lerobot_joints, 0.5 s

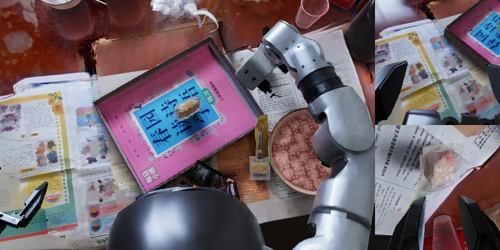R joints -82 -40 65 50 -33 -19 64, 398 -196 58, 28 -17 -95, 76 64 11, 30. L joints 15 39 75 -50 -15 79 -86, 154 278 179, 75 -33 -58, -36 -93 7, 82. Camera 111 7 713, 21 -1 -98, -6 -100 0
{"right_j1.pos": -82.2, "right_j2.pos": -39.5, "right_j3.pos": 64.9, "right_j4.pos": 49.8, "right_j5.pos": -32.9, "right_j6.pos": -18.9, "right_j7.pos": 63.9, "right_grip.pos": 37, "left_j1.pos": 14.8, "left_j2.pos": 39.0, "left_j3.pos": 75.3, "left_j4.pos": -49.9, "left_j5.pos": -14.9, "left_j6.pos": 78.6, "left_j7.pos": -85.6, "left_grip.pos": 100}

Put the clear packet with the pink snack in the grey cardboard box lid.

{"right_j1.pos": -81.9, "right_j2.pos": -40.0, "right_j3.pos": 64.5, "right_j4.pos": 47.8, "right_j5.pos": -32.3, "right_j6.pos": -17.8, "right_j7.pos": 64.5, "right_grip.pos": 6, "left_j1.pos": 14.8, "left_j2.pos": 39.0, "left_j3.pos": 75.3, "left_j4.pos": -49.9, "left_j5.pos": -14.9, "left_j6.pos": 78.6, "left_j7.pos": -85.6, "left_grip.pos": 100}
